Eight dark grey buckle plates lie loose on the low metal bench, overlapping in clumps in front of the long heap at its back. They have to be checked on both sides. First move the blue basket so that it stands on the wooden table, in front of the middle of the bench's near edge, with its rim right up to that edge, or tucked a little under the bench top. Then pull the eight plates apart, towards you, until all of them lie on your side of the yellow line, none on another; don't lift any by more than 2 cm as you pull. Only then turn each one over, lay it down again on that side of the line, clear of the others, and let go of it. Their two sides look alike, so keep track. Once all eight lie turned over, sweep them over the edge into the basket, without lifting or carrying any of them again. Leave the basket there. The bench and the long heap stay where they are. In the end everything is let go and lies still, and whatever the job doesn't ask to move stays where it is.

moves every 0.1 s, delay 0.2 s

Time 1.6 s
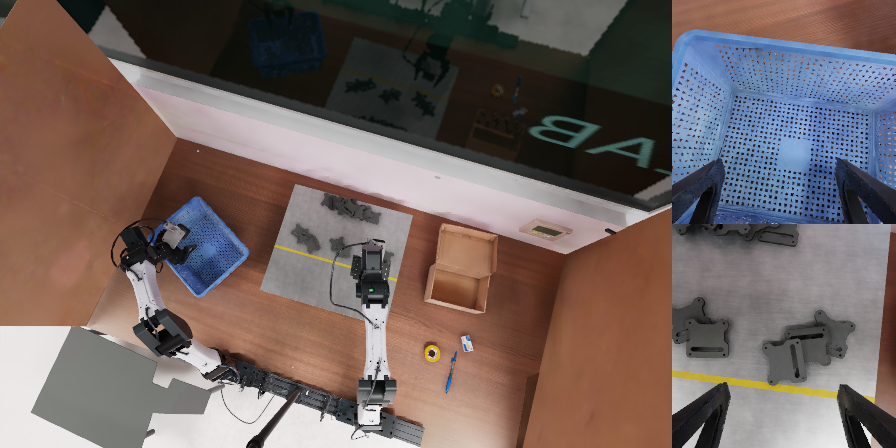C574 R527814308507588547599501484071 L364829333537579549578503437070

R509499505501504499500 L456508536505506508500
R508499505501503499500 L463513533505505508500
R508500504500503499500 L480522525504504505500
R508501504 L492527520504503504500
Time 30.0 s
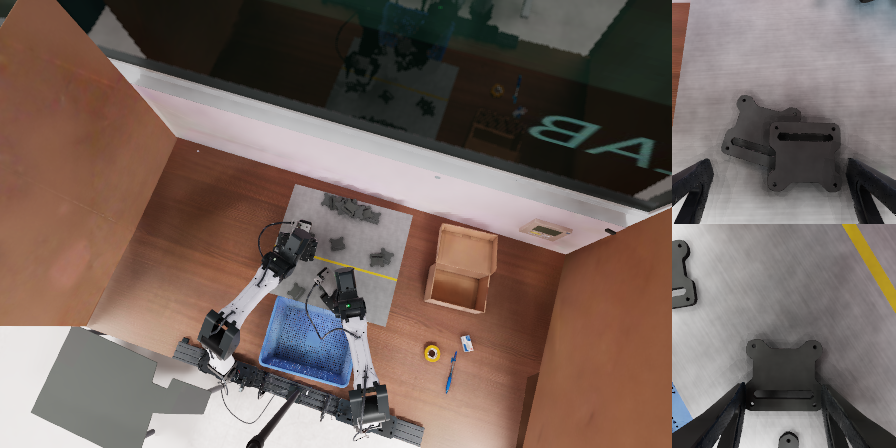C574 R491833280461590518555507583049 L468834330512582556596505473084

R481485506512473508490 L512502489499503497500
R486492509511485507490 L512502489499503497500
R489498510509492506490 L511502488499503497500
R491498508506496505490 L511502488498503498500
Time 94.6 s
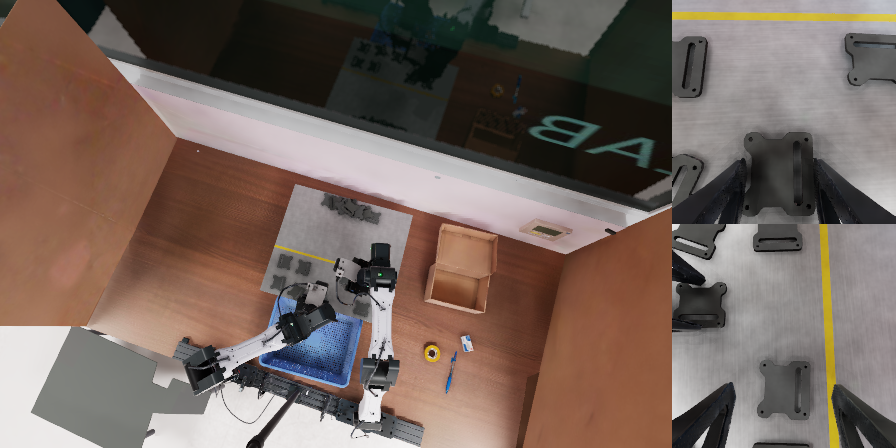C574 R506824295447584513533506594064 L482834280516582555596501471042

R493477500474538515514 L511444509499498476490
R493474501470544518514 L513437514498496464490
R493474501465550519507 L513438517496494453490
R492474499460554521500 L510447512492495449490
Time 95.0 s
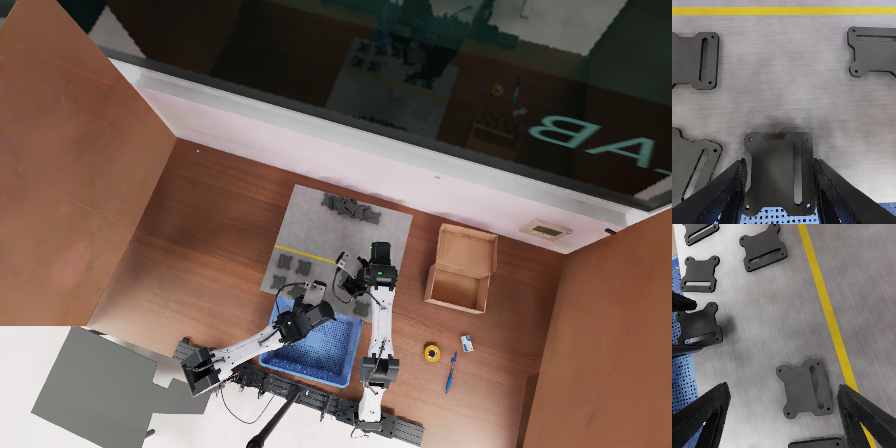C574 R504821294443582510556530577077 L484826281525581553595488472042

R492475499454556522500 L508462508488496447490
R493475499450558523500 L509468505486497444490
R495477500448558523500 L510475503484498443490
R496480500445558523500 L509480501483499444490
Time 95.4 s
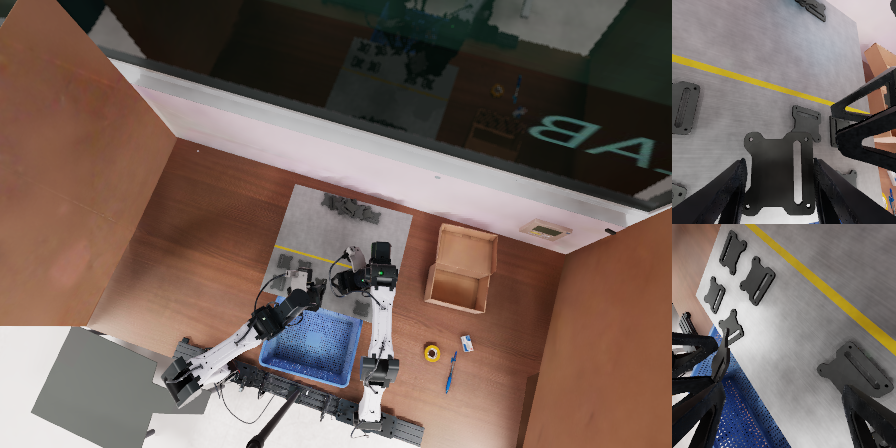C574 R500816292433574508574566511077 L487815290565554554571431483042

R497484498443555522500 L507485500483501448490
R497488496440553523500 L506489500483501453490
R497492495441549521500 L506496500484502464490
R498493495443546521500 L504500500485502473490
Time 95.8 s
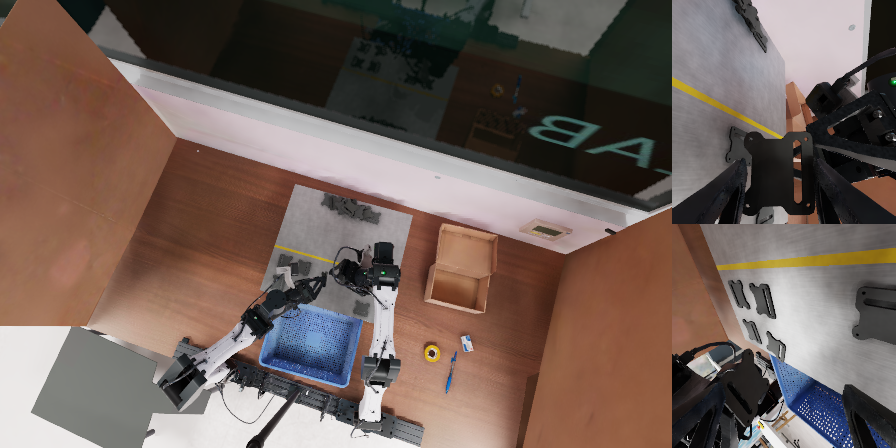C574 R498814292425566507553566446077 L490810292583517553527404489042

R499491497449541518500 L501495502490501483490
R500488497453537517500 L499490502494500490490
R501483498461531514500 L498486502498500494490
R502481497467526513500 L498484503501500495490
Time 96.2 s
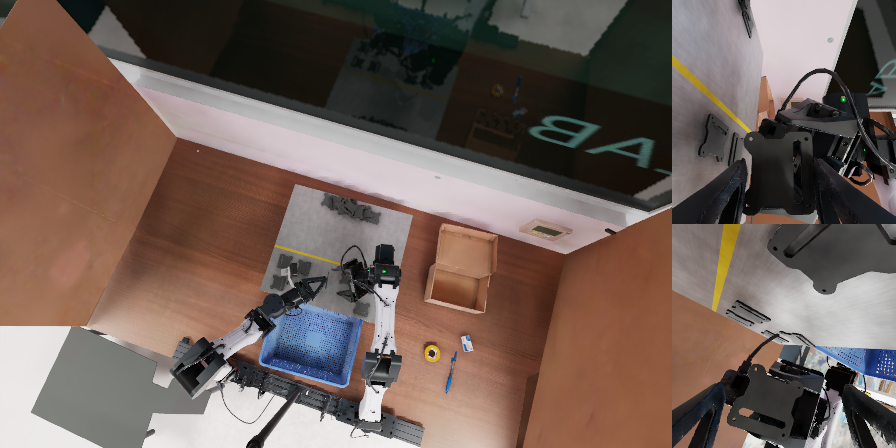C574 R496819291417556505509522403077 L491814292586508550507400504042

R497479499479519509500 L498483503502500495490
R491478500488513506500 L498483503503500496490
R485476500495508504500 L499485502503500496490
R481475499498505503500 L499486501503500497490
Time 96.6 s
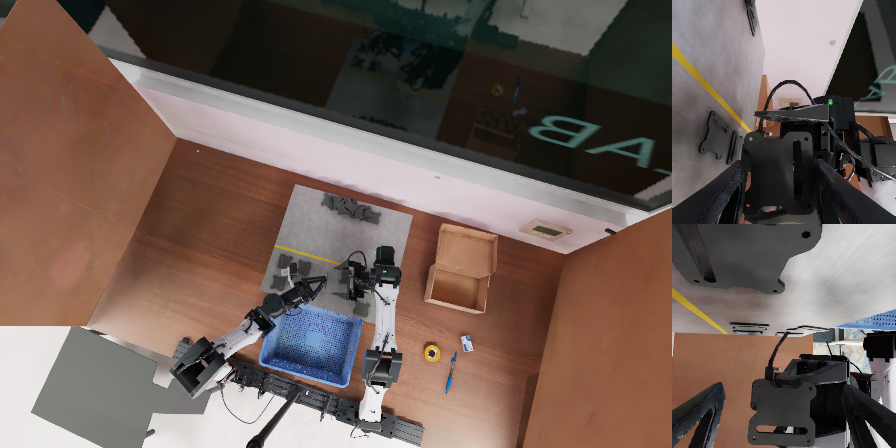C574 R495820292415552507491498400077 L491814292586507550506400505042

R482476497499502502500 L500487501503500498490
R487477496 L500489501502500498490
R495478497502502502500 L500491501
R499478498503502502500 L500493501
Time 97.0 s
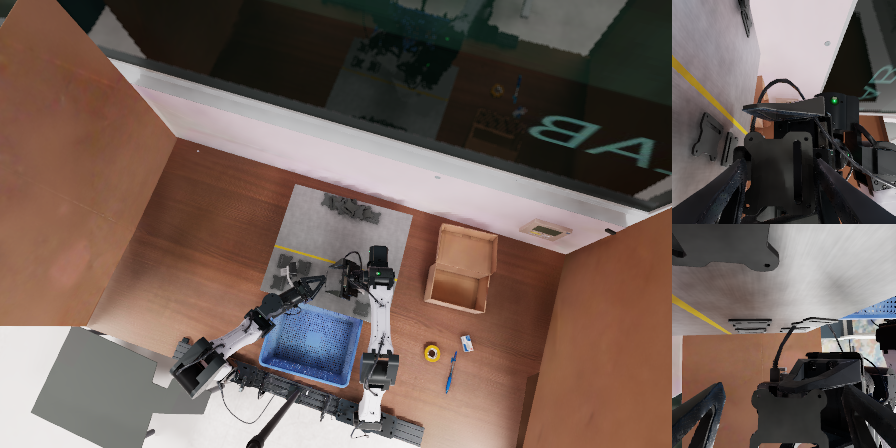C574 R490819292415552506489494401078 L490812292586505550504400504042

R500479497504502502500 L501495501
R500478497504501501500 L501495501
R500478497504501501500 L501496501
R500478497504501501500 L501497501
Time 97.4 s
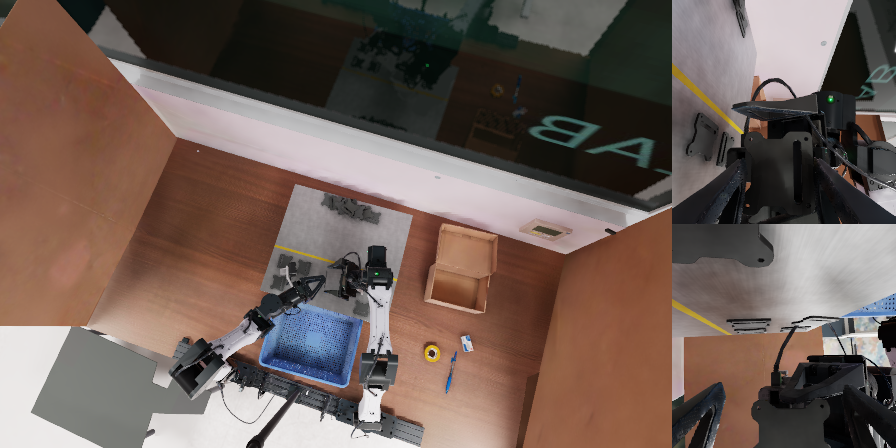C574 R490819292415551507488494401078 L490811292586505550503400503042

R500480498504501501500
R500487498
R500495500
hold
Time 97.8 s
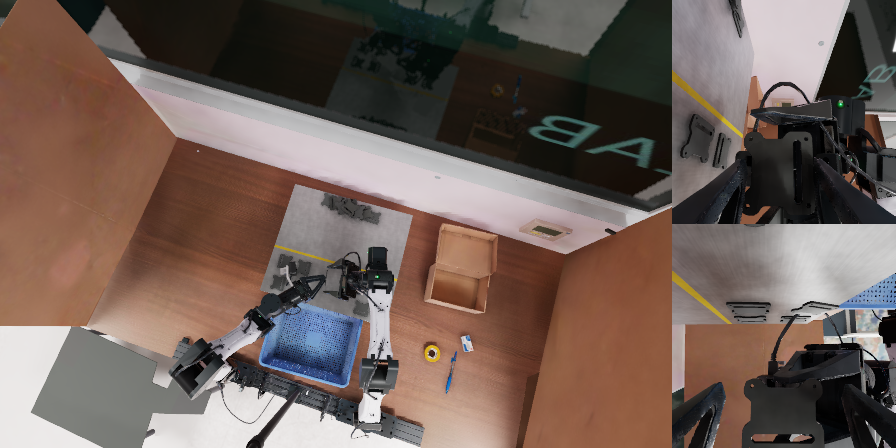C574 R490813291414551510488498401077 L491810292586504550503400503042

R501502501
R501502501
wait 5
R500501501500500500460
R500501500500500500460
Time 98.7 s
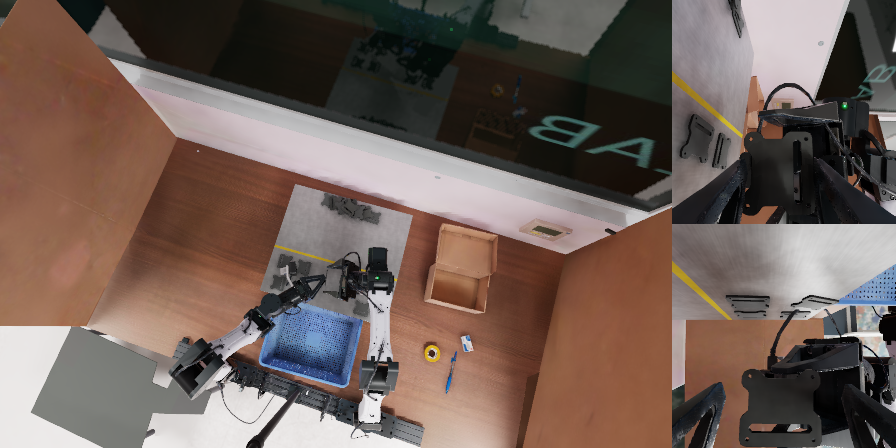C574 R490813291414550510487498401067 L491810292586504550503400503042

R500501500500500500460
R500501500499499500460
R500501500499500500460
R500501501500500500460
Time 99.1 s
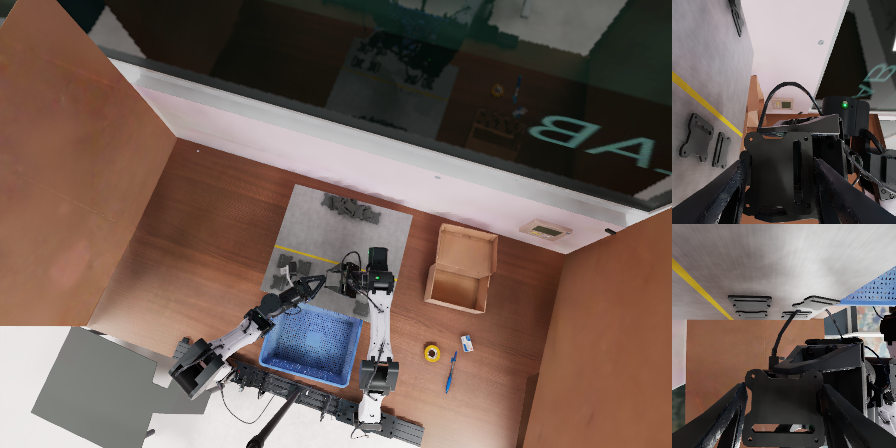C574 R490813292414550510487498401049 L491810292587504550503400503042

R500502501
R500502500
R505502499 L496501500500500501529
R510503499 L493501501500500501529
R512502496504496496490 L489501506501498504524
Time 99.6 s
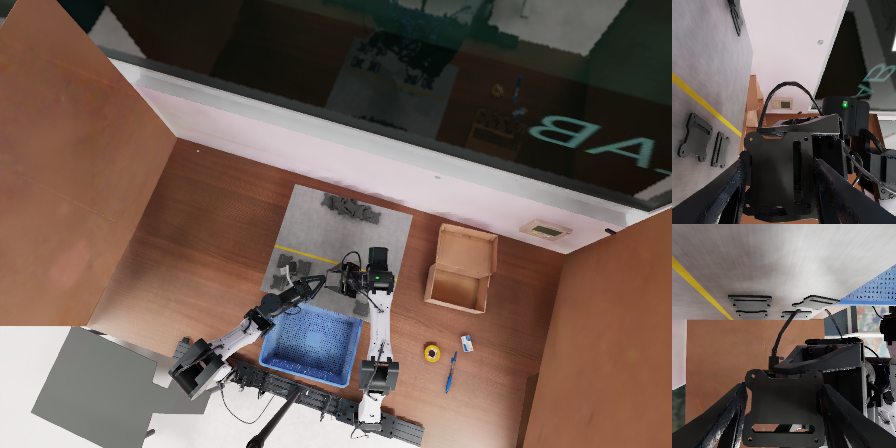C574 R490813292414551510487498401049 L491810292587504550503400503045

R514502496509493491490 L486503510502497509500
R510501494518487480490 L491503516505495518500
R504502492525482471490 L497497522509495524500
R503503489532475462490 L499493526513495532500
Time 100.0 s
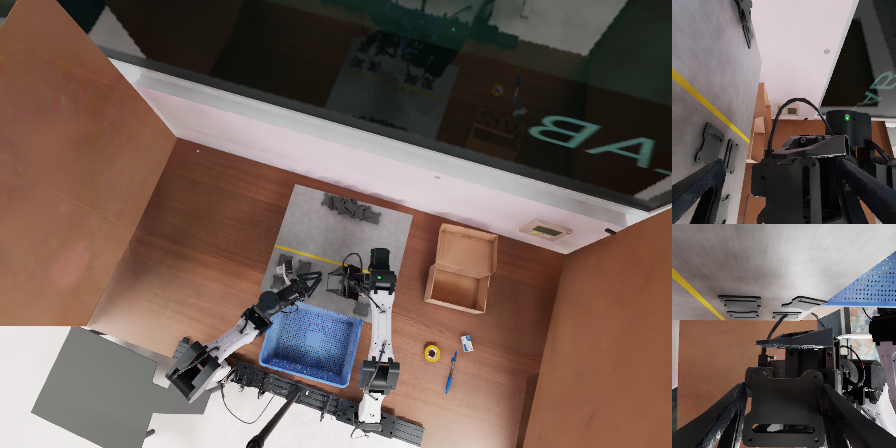C574 R492812289416554507493501400049 L487813295584514553513401506069

R502497484537469455490 L496495529516494538500
R509495485541464450490 L490500527518497544500
R517500486542463446490 L486505525519500549500
R526514490539463444490 L482518519517505554500
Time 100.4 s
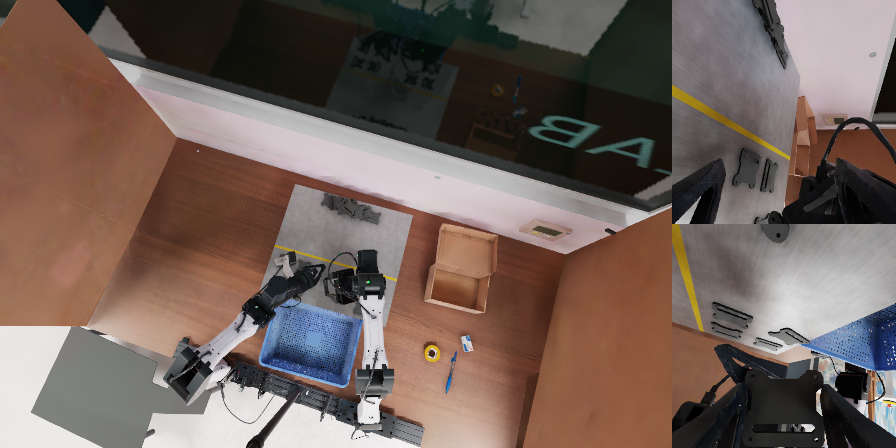C574 R490813284443582509533533412049 L485812304568544558554416501069

R532524491535464442490 L480528514514509557500
R536528492531468442490 L477533507511513556500
R537526493528471443490 L475533504510515553500
R536521493523477449490 L476531502507516546500
